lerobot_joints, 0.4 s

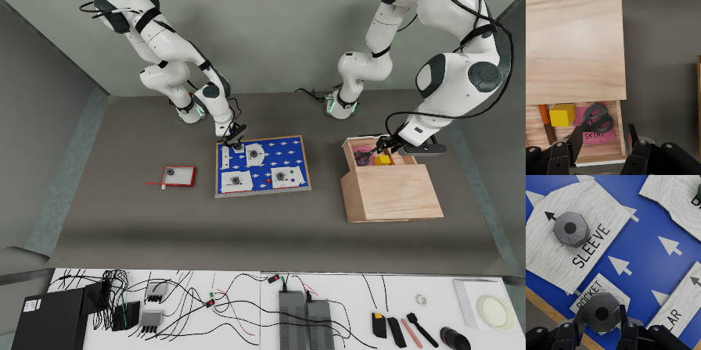R joints 15 -4 33 -146 0 154 6, 337 -150 166, 15 13 -98, 69 -73 1, 39. L joints -20 -12 16 -115 3 104 -5, 502 504 396, 0 0 -100, 0 -100 0, 53. Camera 833 38 1054, -33 -4 -94, 0 100 -4
{"right_j1.pos": 15.0, "right_j2.pos": -3.8, "right_j3.pos": 33.1, "right_j4.pos": -145.6, "right_j5.pos": 0.1, "right_j6.pos": 153.8, "right_j7.pos": 5.9, "right_grip.pos": 43, "left_j1.pos": -19.5, "left_j2.pos": -11.6, "left_j3.pos": 16.0, "left_j4.pos": -114.9, "left_j5.pos": 3.1, "left_j6.pos": 103.6, "left_j7.pos": -4.6, "left_grip.pos": 59}

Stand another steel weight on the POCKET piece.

{"right_j1.pos": 14.7, "right_j2.pos": -1.6, "right_j3.pos": 33.1, "right_j4.pos": -145.5, "right_j5.pos": -1.7, "right_j6.pos": 155.9, "right_j7.pos": 7.6, "right_grip.pos": 6, "left_j1.pos": -19.5, "left_j2.pos": -11.6, "left_j3.pos": 16.0, "left_j4.pos": -114.8, "left_j5.pos": 3.1, "left_j6.pos": 103.6, "left_j7.pos": -4.6, "left_grip.pos": 59}
